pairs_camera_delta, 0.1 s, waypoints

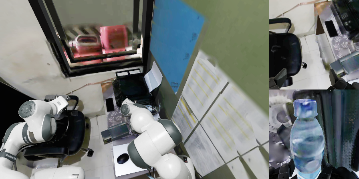R 33 167 1228, 26 12 96, -1 -99 13, 55. L -413 155 898, 2 22 98, 100 2 -3, 89. Camera 1175, 2 -66 -75

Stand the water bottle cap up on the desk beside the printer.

R: position x=+7 y=-20 z=-38 rotation rx=+8.7 ry=+2.7 rz=+14.4 grip=-40 | L: position x=+4 y=+4 z=+31 rotation rx=-8.0 ry=+9.2 rz=-1.4 grip=-5
